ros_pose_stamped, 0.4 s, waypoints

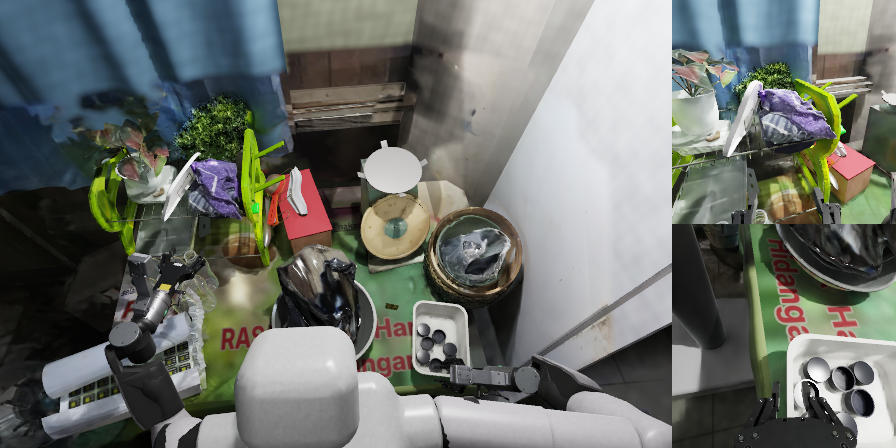R 178 -319 55, 28 66 -69, 96 -19 21, 26. L 466 328 325, 94 -24 -25, -25 -97 -1, 70. Camera -83 -36 1239, 55 -3 -83, -8 -100 -2
right_pose: {position: {x: 0.1782, y: -0.3187, z: 0.0554}, orientation: {x: -0.685, y: -0.615, z: -0.354, w: 0.168}}
right_gripper: {position: 0.0258}
left_pose: {position: {x: 0.4661, y: 0.3276, z: 0.3255}, orientation: {x: 0.783, y: -0.105, z: 0.609, w: 0.073}}
left_gripper: {position: 0.0704}

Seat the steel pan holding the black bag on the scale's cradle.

right_pose: {position: {x: 0.1779, y: -0.3160, z: 0.0595}, orientation: {x: -0.682, y: -0.619, z: -0.350, w: 0.171}}
right_gripper: {position: 0.0300}
